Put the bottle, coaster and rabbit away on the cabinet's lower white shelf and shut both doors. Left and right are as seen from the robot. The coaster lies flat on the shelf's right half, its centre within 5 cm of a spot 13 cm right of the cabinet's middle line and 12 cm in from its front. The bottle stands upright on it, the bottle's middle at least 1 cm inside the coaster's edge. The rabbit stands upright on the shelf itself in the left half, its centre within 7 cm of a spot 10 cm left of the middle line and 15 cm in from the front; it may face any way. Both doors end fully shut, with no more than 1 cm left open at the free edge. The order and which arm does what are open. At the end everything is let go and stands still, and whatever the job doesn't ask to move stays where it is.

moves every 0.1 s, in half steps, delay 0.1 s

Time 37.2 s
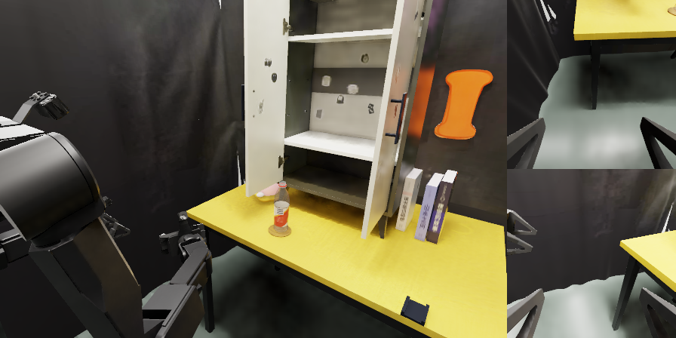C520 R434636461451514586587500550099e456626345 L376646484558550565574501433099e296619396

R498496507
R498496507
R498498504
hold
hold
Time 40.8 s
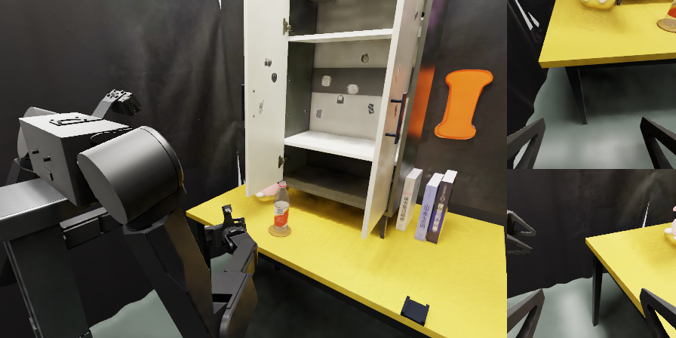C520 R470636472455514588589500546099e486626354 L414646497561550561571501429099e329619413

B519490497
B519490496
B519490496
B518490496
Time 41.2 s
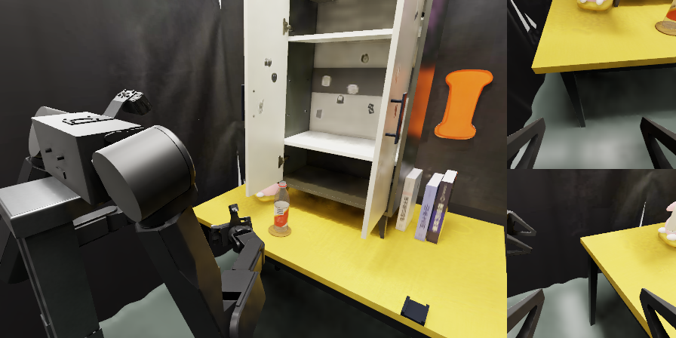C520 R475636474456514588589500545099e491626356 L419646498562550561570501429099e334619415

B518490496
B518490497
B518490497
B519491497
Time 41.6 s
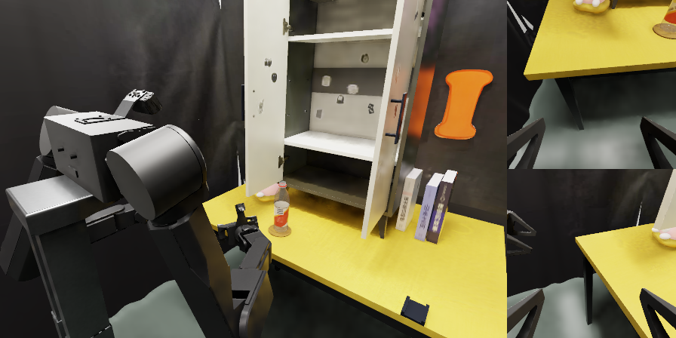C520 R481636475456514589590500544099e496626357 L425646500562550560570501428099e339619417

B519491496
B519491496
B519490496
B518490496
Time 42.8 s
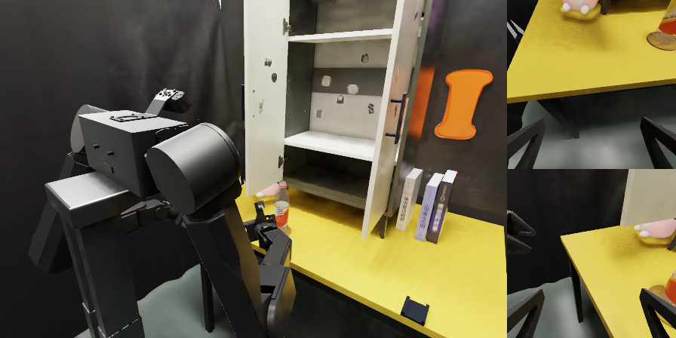C520 R497636478458514590591500542099e509626360 L442646505563550559568501427099e354619424

B518491497
B519491496
B519490496
B519490496
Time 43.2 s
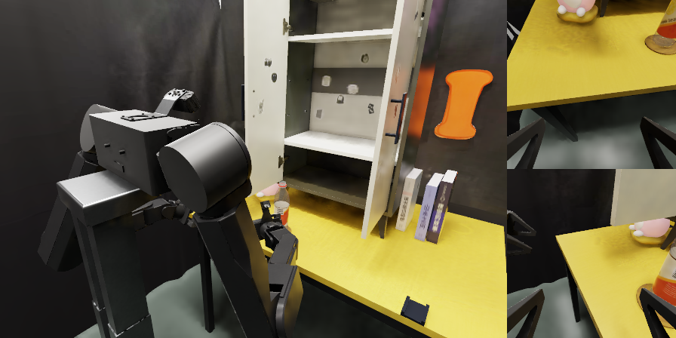C520 R503636479459514590591500542099e514626361 L448646506564550559567501426099e359619426

B519490496
B519490497
B518490497
B518490497
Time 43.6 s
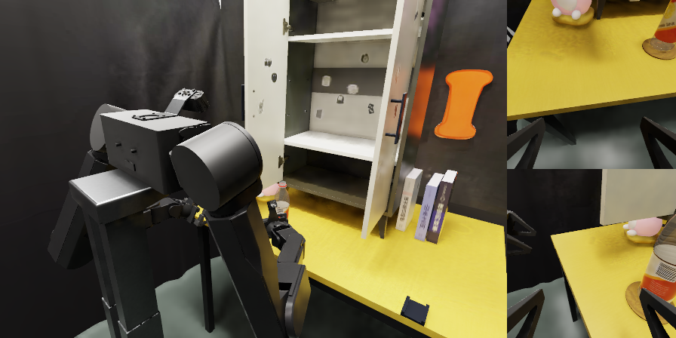C520 R508636481460514590591500541099e519626362 L453646508564550558567501426099e364619429

B518490496
B518490496
B519491496
B519491496
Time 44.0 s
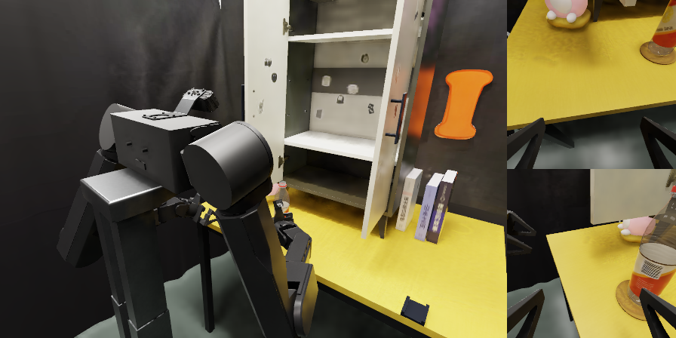C520 R514636481460514591592500540099e523626363 L459646509565550558566501425099e369619431

B519491496
B519490496
B519490496
B519490497
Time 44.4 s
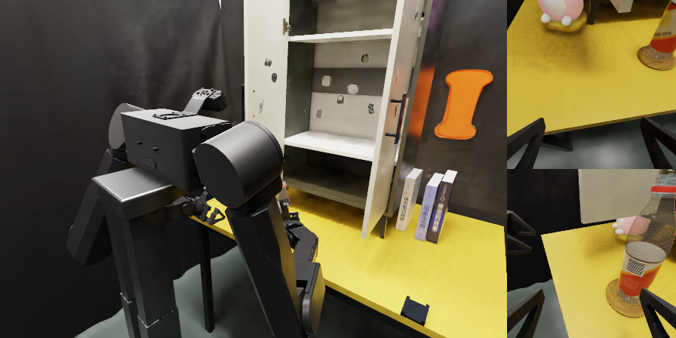C520 R519636482461514591592500539099e528626364 L465646511565550557566501425099e374619433

B518490497
B518490497
B518490496
B518490496
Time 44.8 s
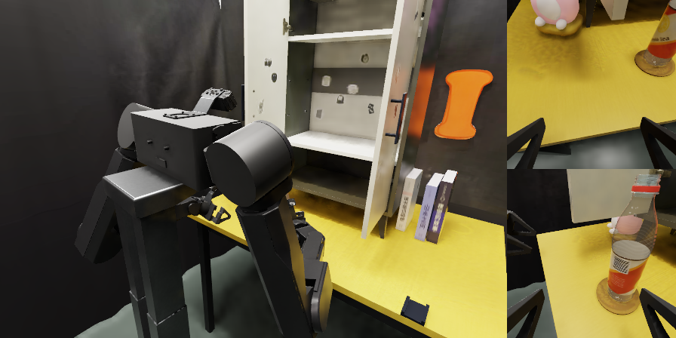C520 R525636483462514591592500539099e533626365 L471646512566550557565501424099e380619435

B519491496
B519491496
B519491496
B519490496
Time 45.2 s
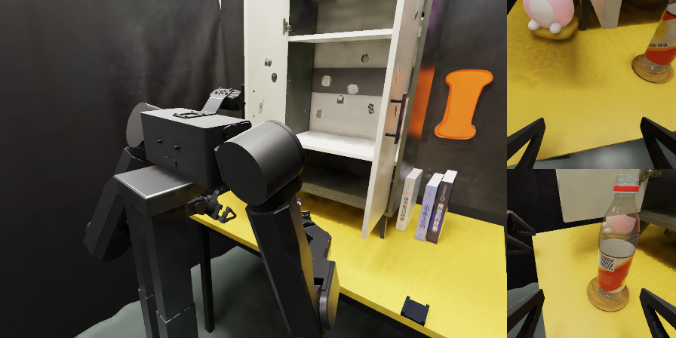C520 R531636484462514592592500538099e537626365 L476646513566550556564501424099e385619437

B519490497
B519490497
B519490497
B518490496
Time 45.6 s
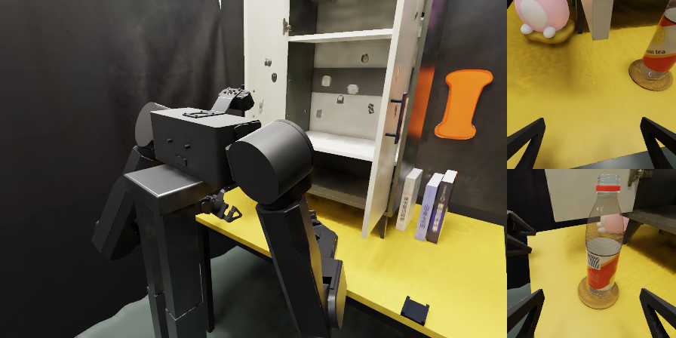C520 R536636485463514592593500537099e542626366 L482646515566550556564501423099e390619439

B514493497
B509495498
B505497499
hold
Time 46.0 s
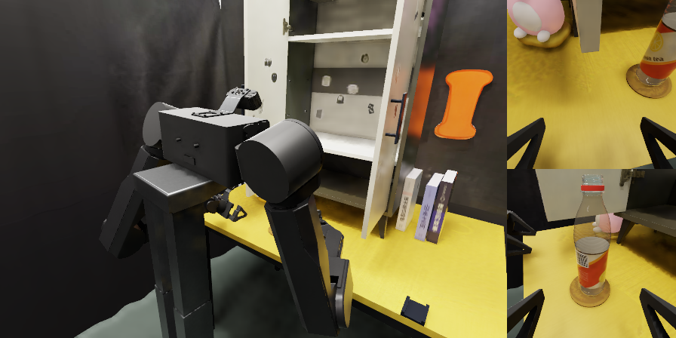C520 R540636486463514592593500537099e545626367 L486646516567550555564501423099e393619440

hold
hold
R488504527500500500492
R476508555499500501492
R464506573
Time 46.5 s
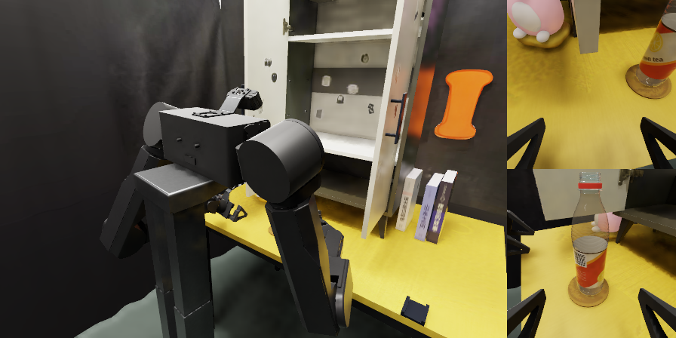C520 R539638489464515592593500536091e544626370 L486646515567550555563501423099e394619440

R463504575
R471510566
R482510543
R483508536
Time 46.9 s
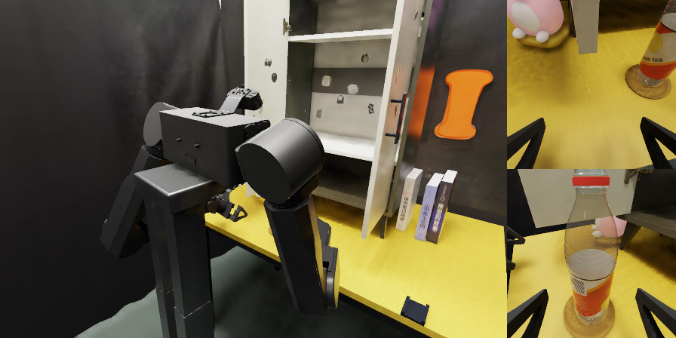C520 R533638502463514592593501537091e543626382 L486646515567550555563501423099e394619440

R487508534
R483506539
R483500533
R487502526
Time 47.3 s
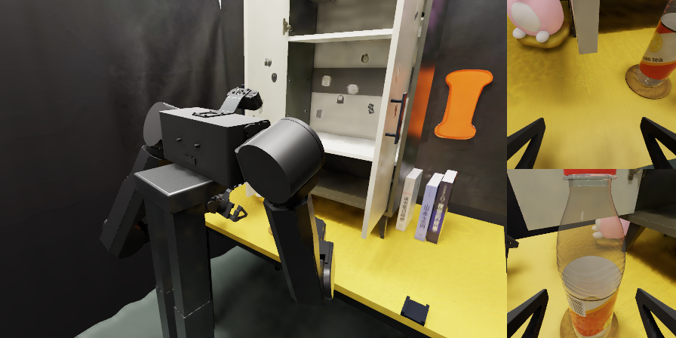C520 R531639508464514592593501537091e542625387 L486646515567550555563501423099e394619440

R491504519e512490519
R489504517e515490516
R491502516
R496504516
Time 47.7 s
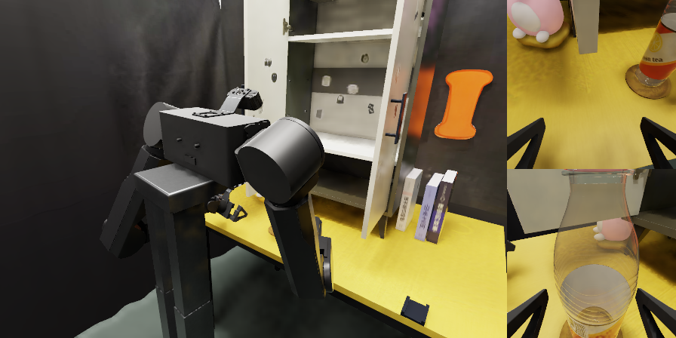C520 R530640511463514592593500537091e543623391 L486646515567550555563501423099e394619440

R495502517
R489496515
R492496509
R496498504
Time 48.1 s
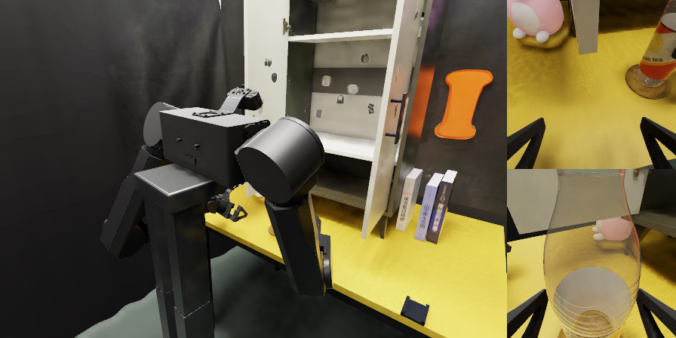C520 R529640512464514592593501537091e543623392 L486646515567550555563501423099e394619440

R497498503500498497460
R496498504500498497460
R499498504500500497470
R500498503500500500488
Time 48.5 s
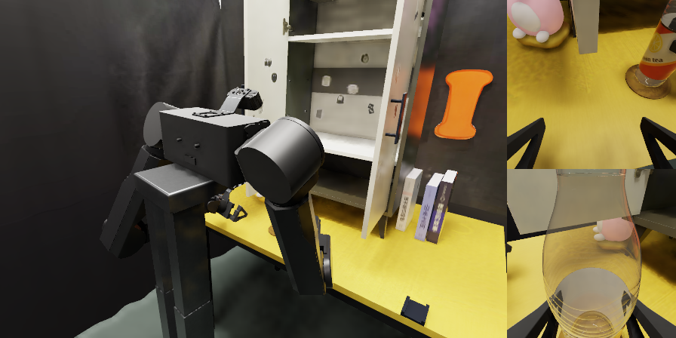C520 R529640513464514592593500537059e544623393 L486646515567550555563501423099e394619440

R496498502500500500489
R497498503500500500489
Re507496501
hold
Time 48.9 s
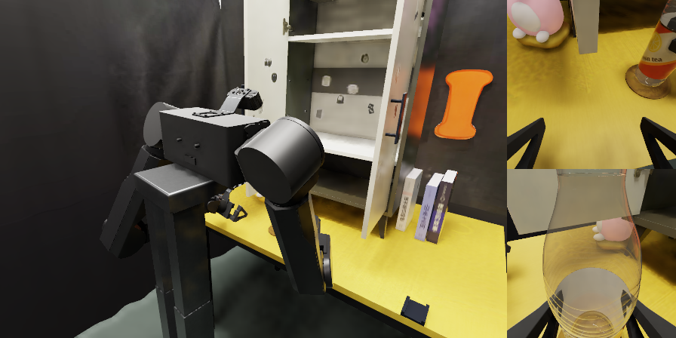C520 R529640513464515592593500537059e544623393 L486646515567550555563501423099e394619440

hold
R508502497
R506502497
R504500498
R504500498
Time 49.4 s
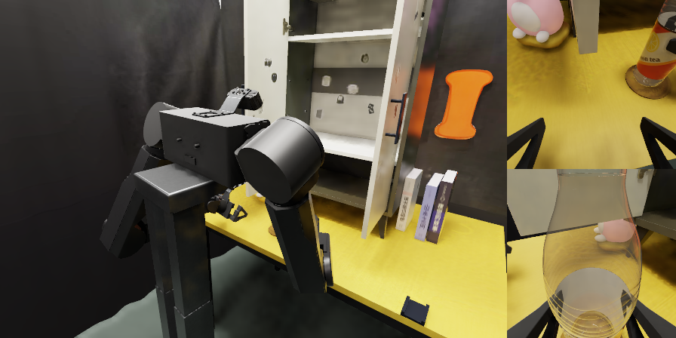C520 R528640513463514592593500537059e544622393 L486646515567550555563501423099e394619440

R504502498
R504502498
R503502497
R503502497
hold
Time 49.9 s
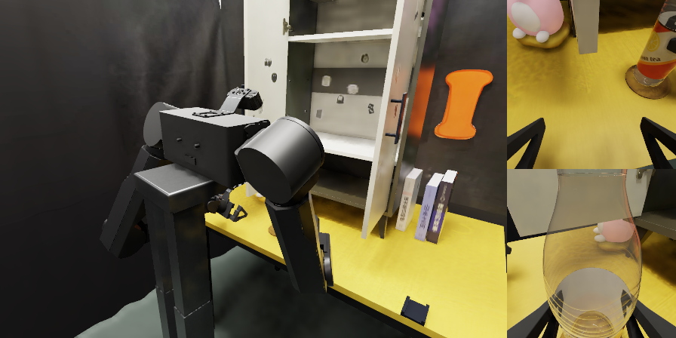C520 R529640513463514592593500537059e544622393 L486646515567550555563501423099e394619440

hold
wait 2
R500482489500504500490
R502462477500508500490
R508458456506516500490 L528506488496500504500
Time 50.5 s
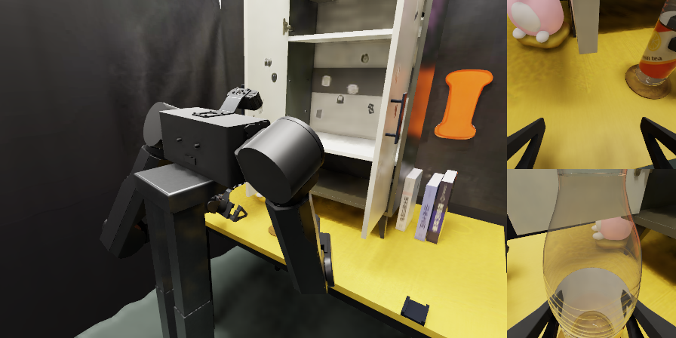C520 R529637512466516592594500535059e543624390 L486646515567550555563501423099e395620440

R518474437504524501490 L556512475492498509500
R520488434501524501490 L575504469492500503500
R519484436503524500490 L581500466492500500500
R523476437504526498490e465516429 L573506469493498504500
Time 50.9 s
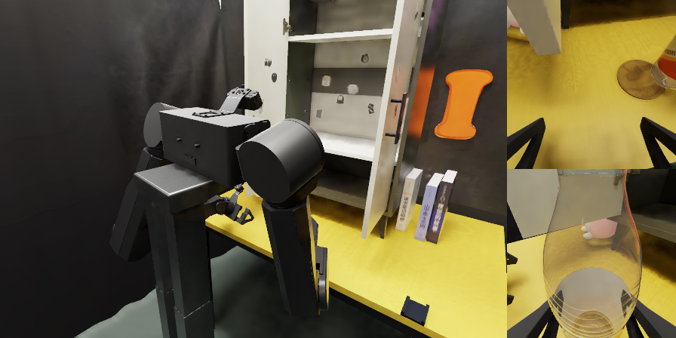C520 R533635501481516597598501519059e536628377 L495649511561558553565502424099e403624440

R521478440504524498490e465514432 L571506468492498503500
R519486436503524500490 L574508468492500503500
R522484436503526500490 L573516469490498507500
R520484437501524499490 L571516468490498507500
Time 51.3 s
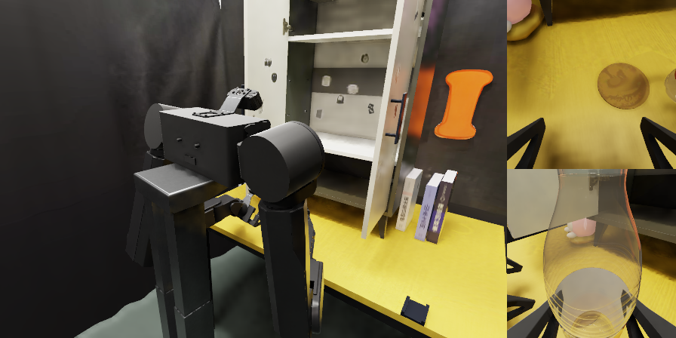C520 R537632489499514599600501501059e529631365 L507651506557564552566502425099e415628439

R526484434501526499490 L573518472492500503500
R529482431503530497490 L566528482493500504500
R520484437501524499490 L555530488493500504500
R519488436501524501490 L547534497494500503500e532506527
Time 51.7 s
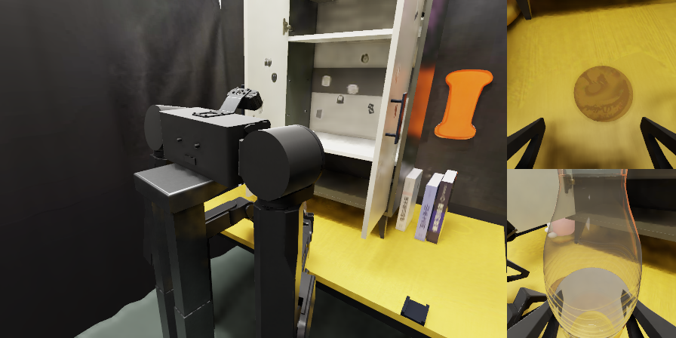C520 R542631477516515598599501484059e519631355 L519654503555567550567501425099e426631439

R529484431501528499490 L534540510e521504536
R523486437501524499490 L529540510
R520488437501524499490 L506526514
R526484437501528499490 L499514504
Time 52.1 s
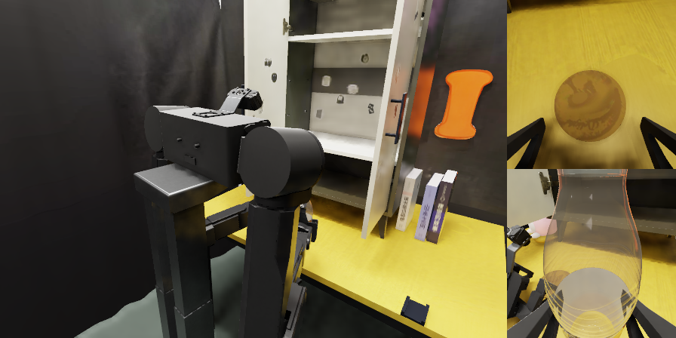C520 R547629466533514593594500467059e511630346 L525660504554568549567500426099e431632442

R522486438500526500490 L499504504
R509490464500514500490 L499502504e489498520
R510486474503512500490 L499502504e488498524
R513488471503514500490 L497502506
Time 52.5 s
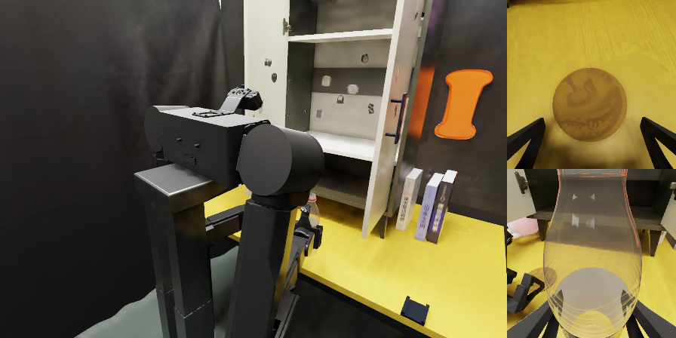C520 R550628457543515589590500457059e505628340 L525661504554569548567500425099e430632443

R510490469501514499490 L499500504
R505494474500512500490
R508492480501510501490
R508490483501510501490
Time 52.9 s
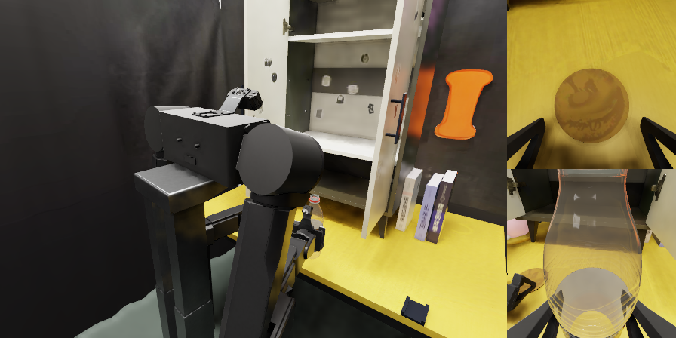C520 R551627452549514586587499451059e502627338 L525660504554569549567500426099e430632445

R508492483501510501490
R505494483501510501490
R506494481501510501490 Le493498513
R504494487501506499490 Le492498514
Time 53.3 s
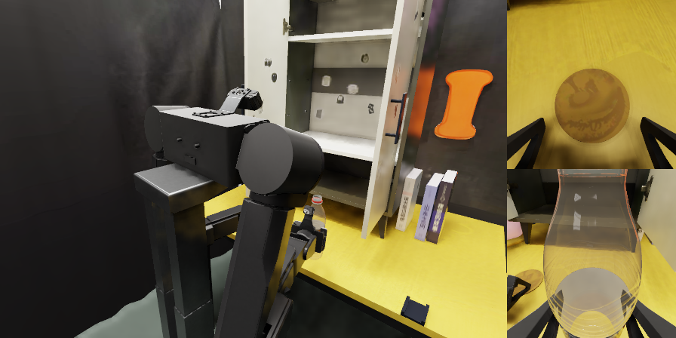C520 R553627450553515584585500447059e500627337 L525661504554569549567500426099e429632446

R501494493
R501496496
R501496496
R501498496
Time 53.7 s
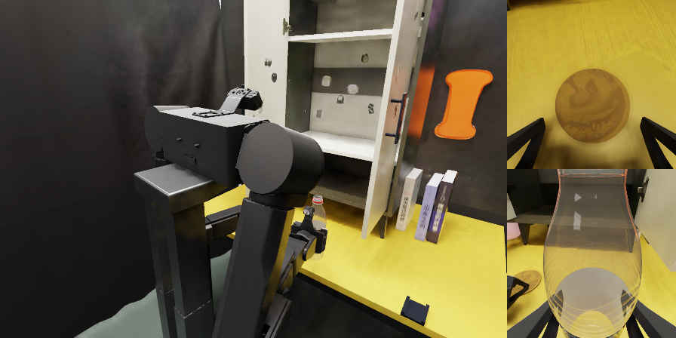C520 R553626449553514584584499446059e499627337 L525660505554569549567501425099e429632447

R501496496
hold
hold
hold
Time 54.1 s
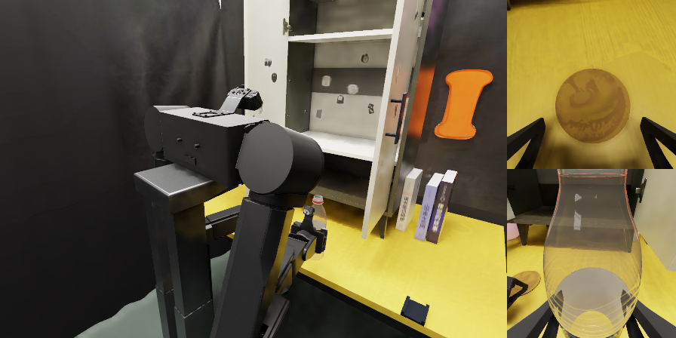C520 R553626449554514583584499445059e498627337 L525660504554569549567501426099e429632447

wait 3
L503506503
L504512504
L504518504
L504518504
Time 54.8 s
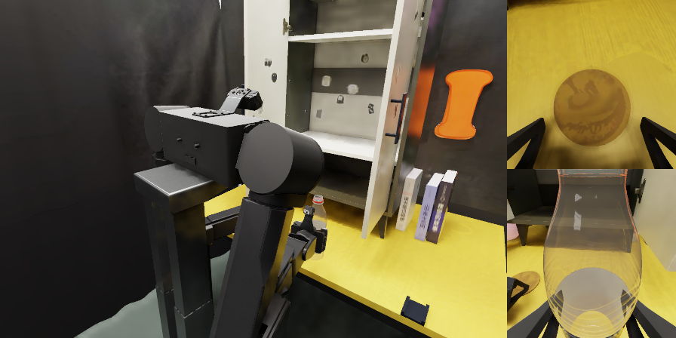C520 R553626449554514583584499445059e498627337 L525662505554568549567500426099e429632448

L504518504499500499500
L504516504
L500512503
L502510504
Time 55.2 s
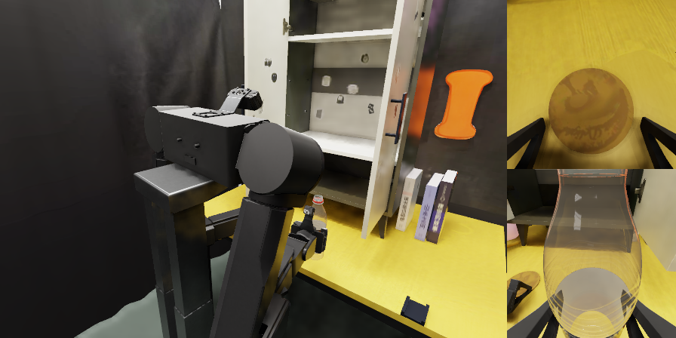C520 R553626449554514583584499445059e498627337 L526665505555568548567500425099e430632448

L506506505
L506508505
L506508505
L503508503
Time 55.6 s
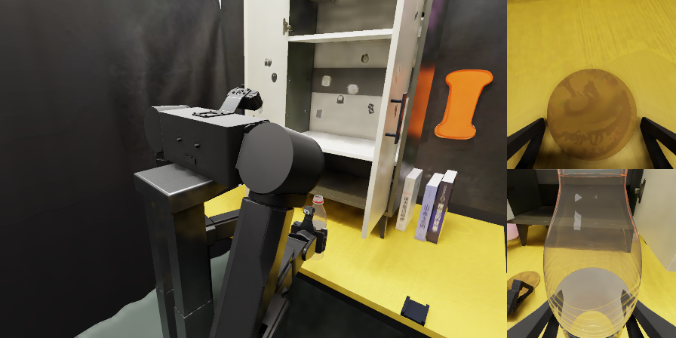C520 R553626449554514583584499445059e498627337 L527666506555568549567500425099e431632449

L501506501
L501504499
L501506499e497498509
L501506499e497498509
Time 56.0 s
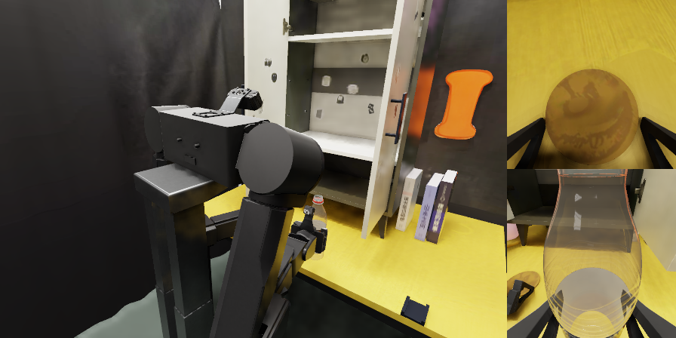C520 R553626449554514583584499445059e498627337 L527666507555568549567499426099e431632450

L499506499
L494506500500500503481
L496506502501500501481
L497506500501500501486
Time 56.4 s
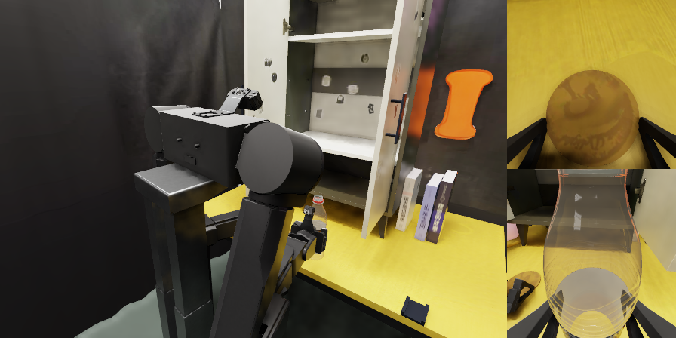C520 R553626449554514583584499445059e498627337 L528666507555568549567499426095e431632450

L496506499500500503486
L496504499499500501486
L497504500
hold
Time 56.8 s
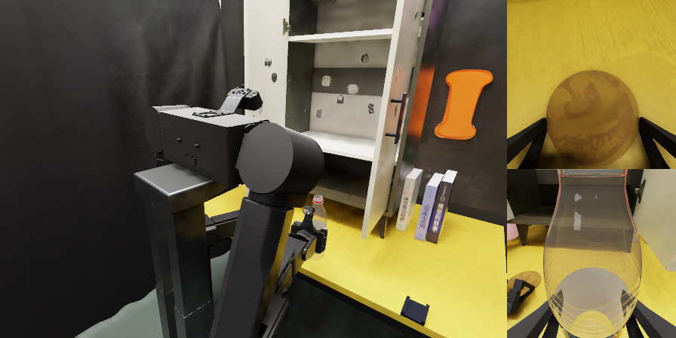C520 R553626449554514583584499445059e498627337 L528666507555567549567499426095e431632451

hold
L497502500
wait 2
L499472501
L499444501
L510414495
L525392491507500493490
L542382479505502491490
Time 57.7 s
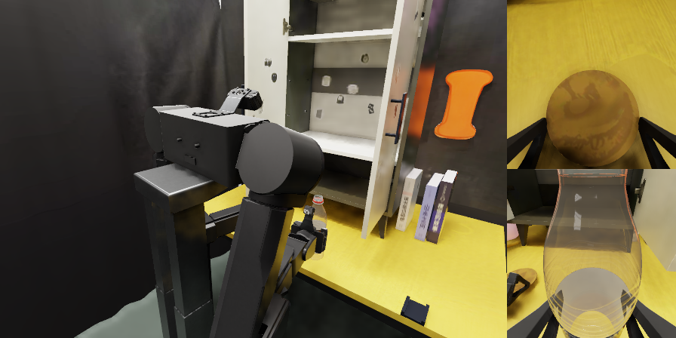C520 R553626449554514583584499445059e498627337 L526658506551572548567502426095e432632452

L554374471504502490490
L571362476504506484490
L577364482504512481490
L571368500507514484490
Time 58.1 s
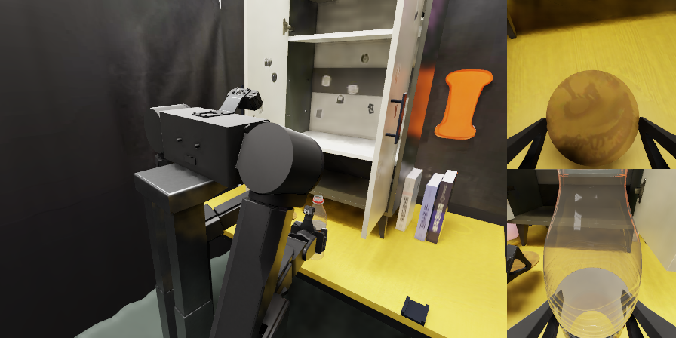C520 R553626449554514583584499445059e498627337 L534639503553571546564502423095e440631456

L568372506507516484490e563486567
L570374507505520483490e565478574
L564376513508520486490
L555382524508516488490
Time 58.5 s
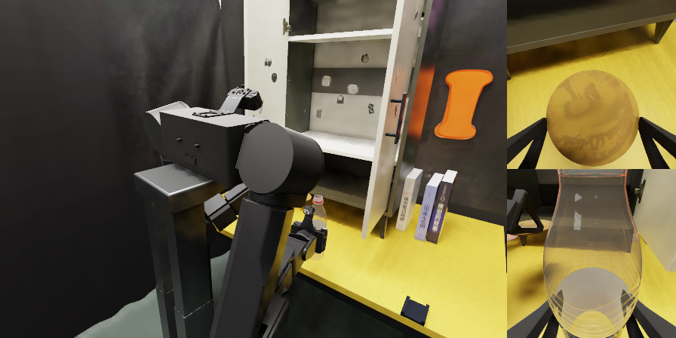C520 R553626449554514583584499445059e498627337 L547619505563567539554499416095e452628468

L557382521507518487490
L555384524507516490490
L552388526507514490490
L555390524505516488490e559442574
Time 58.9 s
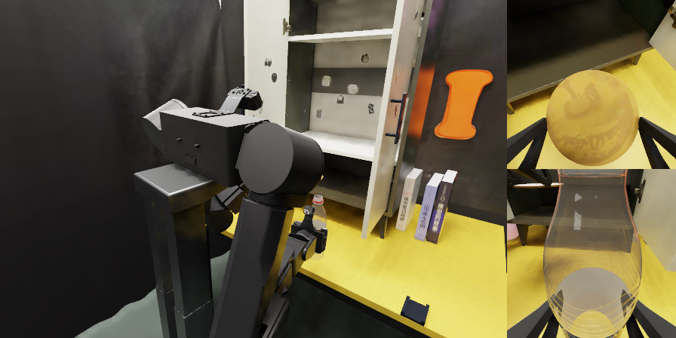C520 R553626449554514583584499445059e498627337 L558598507571563532542499409095e465620481

L552394524505516491490e555436576
L555396526508516494490
L562400519505518491490
L566430520501512496490
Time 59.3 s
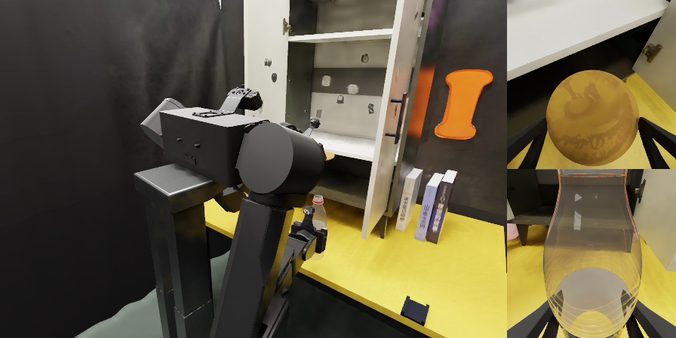C520 R553626449554514583584499445059e498627337 L569580512577559524530500405094e475608494

L569456523e548436539
L567474519499502501490e542440534
L570486513503502506490
L570494522499498504490
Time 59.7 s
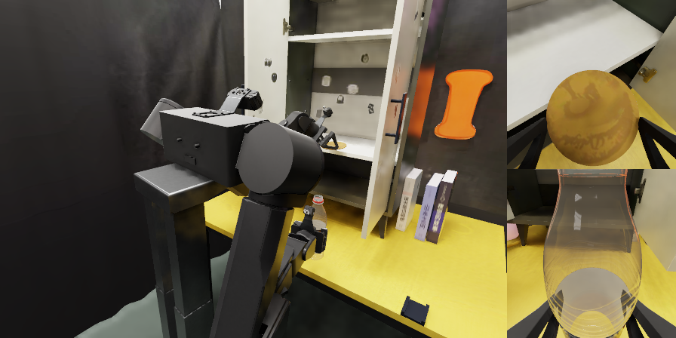C520 R553626449554514583584499445059e498627337 L580574519576560524530501405094e484596501

L573502516497498506490
L579500506499500504490
L584498504499500504490e554438504
L581498507496500504490e553434505
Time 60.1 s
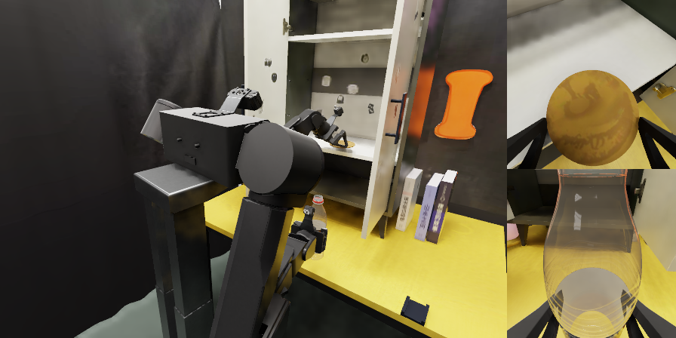C520 R553626449554514583584499445059e498627337 L593575526573563526533501406094e492586503

L580500509497500506490
L579502506497500506490
L579504500497500506490
L552500491
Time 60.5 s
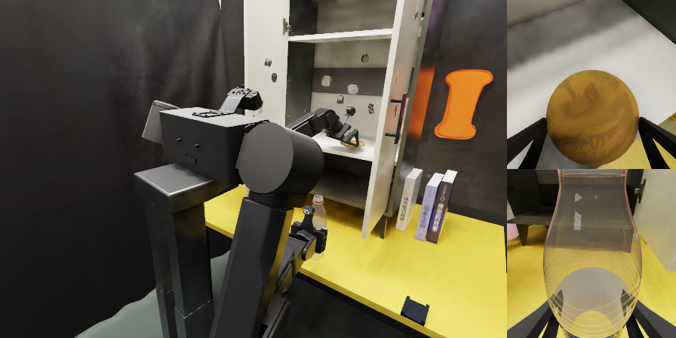C520 R553626449554514583584499445059e498627337 L606576532570566527536501407094e500574503

L545504490
L548504490500504500490
L549512488497502506490
L546498483
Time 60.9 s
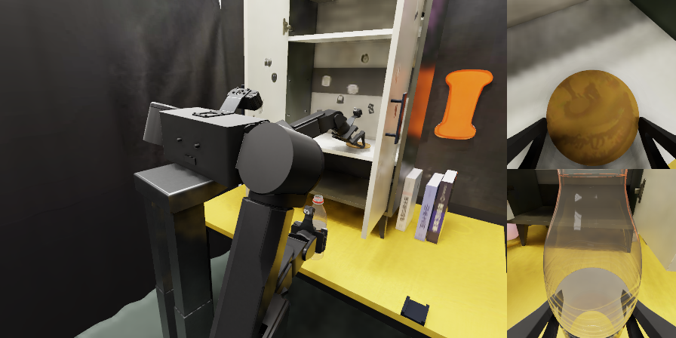C520 R553626448554514583584499445059e498627337 L612579535568568527537501407094e505566502

L536496479
L523506475e515474492
L519508474e508488494
L511504485507502501490
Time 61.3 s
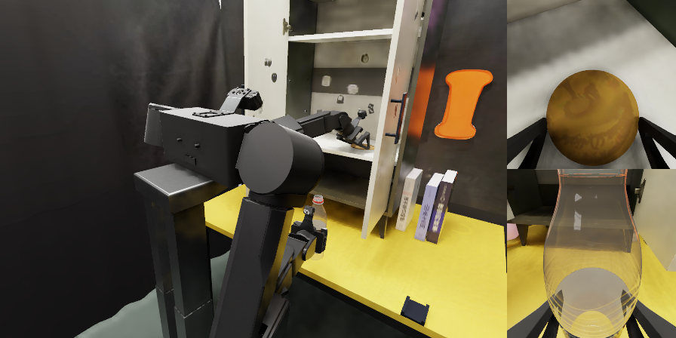C520 R553626448554514583584499445059e498627337 L616581534567569526536500407094e508560501

L512498484
L514498483
L511500483
L511500483
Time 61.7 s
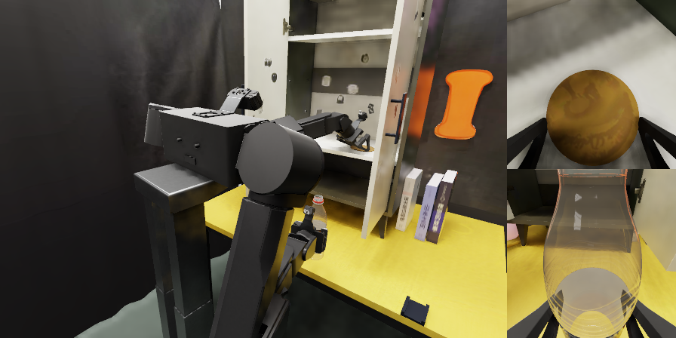C520 R553626448554514583584499445059e498627337 L616582535567569527537500407094e509560501

L512498481
L511498483
L511498483
L511498483
